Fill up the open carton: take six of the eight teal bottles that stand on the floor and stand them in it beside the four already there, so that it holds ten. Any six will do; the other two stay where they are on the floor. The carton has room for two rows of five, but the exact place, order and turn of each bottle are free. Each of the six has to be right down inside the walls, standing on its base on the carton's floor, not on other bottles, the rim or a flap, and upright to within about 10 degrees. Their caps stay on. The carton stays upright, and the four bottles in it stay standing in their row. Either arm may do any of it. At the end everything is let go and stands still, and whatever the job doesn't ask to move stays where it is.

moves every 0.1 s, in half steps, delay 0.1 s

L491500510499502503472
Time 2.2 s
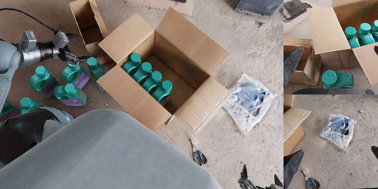C573 R597699252527557578595497469102e516652128 L446695364567558546552508415102e373657243

L483500519497506503472
L480522520496510506480
L481544517493514511495
L486582509488528519500
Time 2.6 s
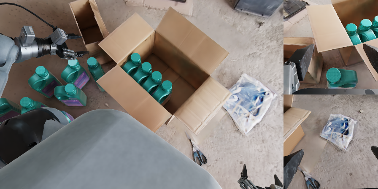C573 R597699252527557578595497469102e516652128 L444697366567562541547507412074e370654251

L492604507486540526500
L491606505486536526500
L492594503489528523500
L496566499492516513500
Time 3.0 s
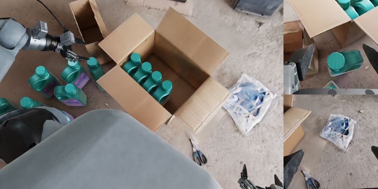C573 R597699252527557578595497469102e516652128 L443716367563575519523506403074e365648270

L497542499496508508500
L497522499
L500506500
hold
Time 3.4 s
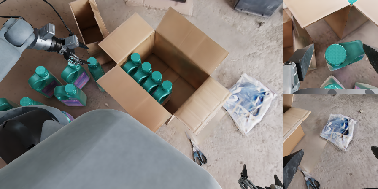C573 R597699252527557578595497469102e516652128 L442724366560579514517504402074e365646277

hold
L501518504
L501536504
L500566500
L500586500
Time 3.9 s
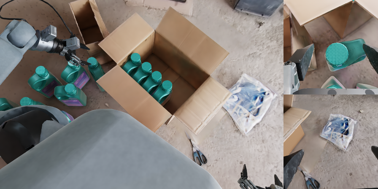C573 R597699252527557578595497469102e516652128 L442729367560579514517505402074e365647278

L499572498
L499548498
L501522502
L500508500
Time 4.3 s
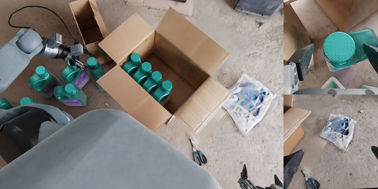C573 R597699252527557578595497469102e516652128 L442741367560579514517505402074e367650280

hold
hold
L500500500499500498460
L500500500499500498460
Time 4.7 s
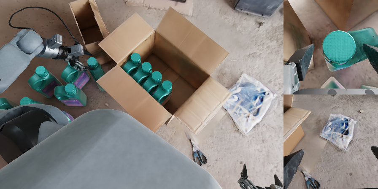C573 R597699252527557578595497469102e516652128 L442741367560579514517505402069e367651281

L500502500500500500471
L500502500500500500487
L500500500500500500487
L499500498500500500487
L499486498
L500472500
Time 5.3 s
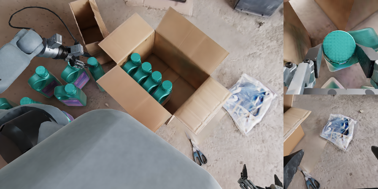C573 R597699252527557578595497469102e516652128 L442741367560579514517504402047e367651280

L501434502
L501402502
L501372504
L503356503
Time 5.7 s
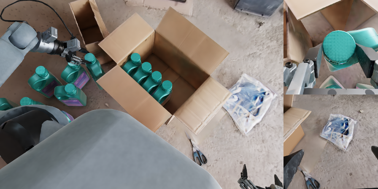C573 R597699252527557578595497469102e516652128 L442727367560579513517503402047e365647278

L503348503
L503348503
L503350503
L504350505
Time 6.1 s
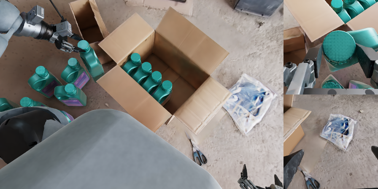C573 R597699252527557578595497469102e516652128 L442698366560579513517503402047e362641275

L504362505e486444514
L506372504e485438516
L521408493501506504490
L541428485503510501490
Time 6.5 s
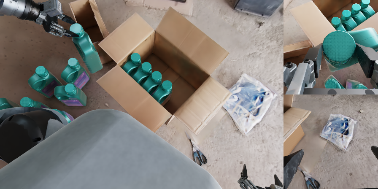C573 R597699252527557578595497469102e516652128 L443672367560579513517504402047e361632278

L578456468502522499490
L606474458500530500490e502450552
L628490448500542500490e509438580
L630502443501550502490
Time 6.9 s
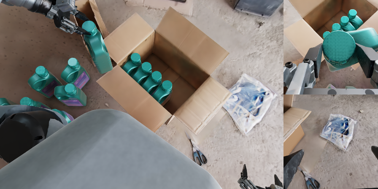C573 R597699252527557578595497469102e516652128 L460664360562578504501505400047e362626288

L632504442499554503490
L632502442499556503490
L633502444500558500490
L632504447500560500490
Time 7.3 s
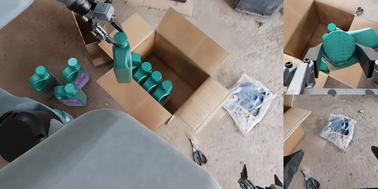C573 R597699252527557578595497469102e516652128 L486663348559579481463505407047e371616311

L630504447499560503490
L628504448499558503490
L629506450498552501490
L629508452498548501490
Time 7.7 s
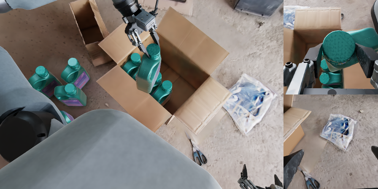C573 R597699252527557578595497469102e516652128 L511664336545579458428505431047e395606337

L624518454500542500490
L619526458500536500490e658474550
L590542468498524501490e623482530
L564554482501512502490
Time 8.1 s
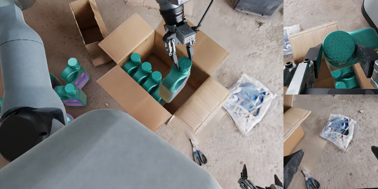C573 R597699252527557578595497469102e516652128 L535668326532579447411505455047e425602350

L530546494
L510536492
L504518499
L503508497e511492500
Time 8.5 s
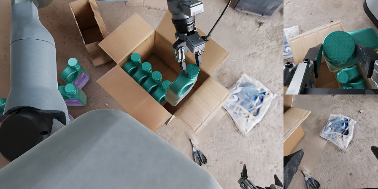C573 R597699252527557578595497469102e516652128 L540676325529579446410505458047e434602352

Le508490499
hold
L502496499
L502496499
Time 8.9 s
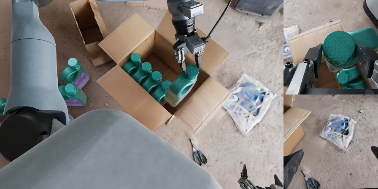C573 R597699252527557578595497469102e516652128 L540676325529579446409504458047e435601352

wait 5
L502512499500502500490
L502524499
L499540498
L497550499
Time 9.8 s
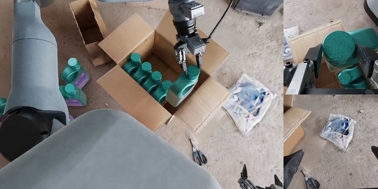C573 R597699252527557578595497469102e516652128 L541677325529579446409505459047e436602352

L497554499e516508503
L497552499e518506502
L496556499
L496560499
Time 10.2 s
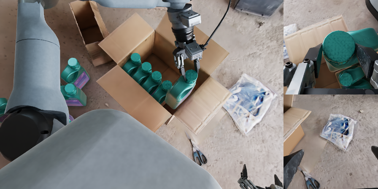C573 R597699252527557578595497469102e516652128 L541686324529579446409505459047e438604353

L492574496
L494580496
L491594493
L490604491
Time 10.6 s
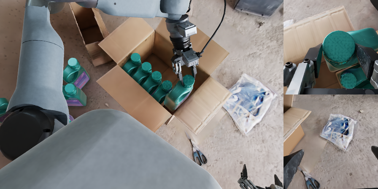C573 R597699252527557578595497469102e516652128 L542701324529579446409506459047e441610353

L488616489
L488620489
L489614493e544540497
L490608495e549534495
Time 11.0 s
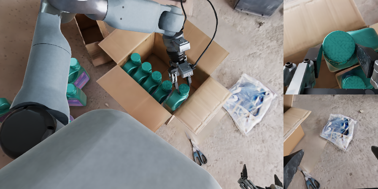C573 R597699252527557578595497469102e516652128 L541722323530579446409506459047e446619353

L492584501
L490566501
L494544502
L494532500e528500496
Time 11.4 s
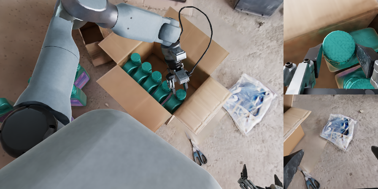C573 R597699252527557578595497469102e516652128 L540737323529579446409505459047e453624352

L496522499e529488498
L492514503
L495508504
L496504501
